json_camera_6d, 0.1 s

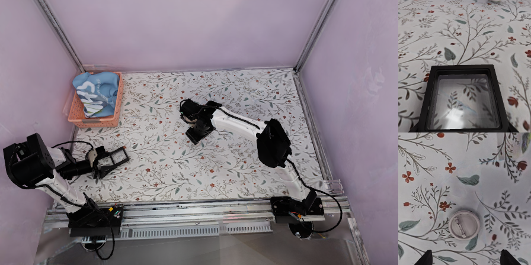R -8 15 1057, -16 33 93, 73 -60 34, 62. L -383 123 1048, 80 -17 58, 49 75 -45, 69. Camera 995, 0 -49 -87
{"right": {"position": [-0.008, 0.015, 1.057], "rotation": [-0.668, -0.731, 0.138, 0.726, -0.600, 0.337], "gripper": 0.062}, "left": {"position": [-0.383, 0.123, 1.048], "rotation": [0.355, -0.642, -0.679, 0.490, 0.747, -0.449], "gripper": 0.069}}

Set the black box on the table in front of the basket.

{"right": {"position": [-0.013, 0.028, 1.081], "rotation": [-0.665, -0.734, 0.138, 0.728, -0.596, 0.340], "gripper": 0.062}, "left": {"position": [-0.384, 0.126, 1.055], "rotation": [0.369, -0.632, -0.682, 0.491, 0.755, -0.434], "gripper": 0.065}}
